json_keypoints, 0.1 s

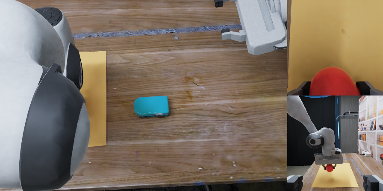R 564 -174 286, -1 98 -19, 100 0 -2, 77. L 518 188 84, 0 1 -100, 100 3 0, 52. Camera 28 31 906, 50 -3 -87, -7 -100 0
{"right": {"points": [564.5, -292.0, 308.6, 515.2, -174.3, 287.1, 612.4, -174.0, 285.4]}, "left": {"points": [517.6, 186.5, 204.1, 553.9, 189.1, 84.2, 481.6, 186.9, 84.1]}}

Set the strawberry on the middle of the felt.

{"right": {"points": [564.5, -292.0, 308.6, 514.7, -174.3, 287.1, 612.7, -173.9, 285.3]}, "left": {"points": [538.9, 225.0, 197.9, 573.0, 224.9, 78.0, 504.9, 224.5, 77.9]}}
